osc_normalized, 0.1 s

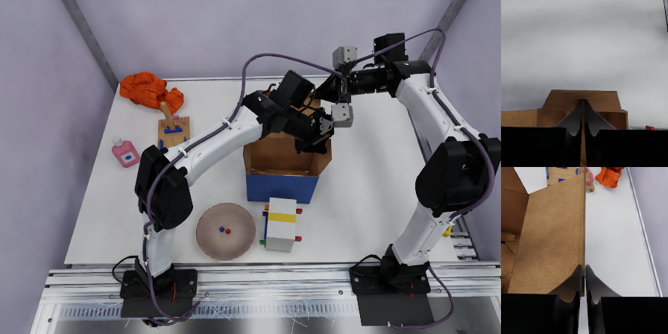R 426 -120 265, 16 95 -28, 95 -7 29, 2. L 282 -133 216, -6 -82 -57, -100 8 -1, 0. Camera -137 47 855, 50 1 -86, -1 -100 -2

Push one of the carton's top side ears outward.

[0.000, 0.000, 0.000, 0.000, 0.000, 0.000, 1.00, -0.002, -0.008, -0.016, 0.003, 0.004, 0.002, 1.00]
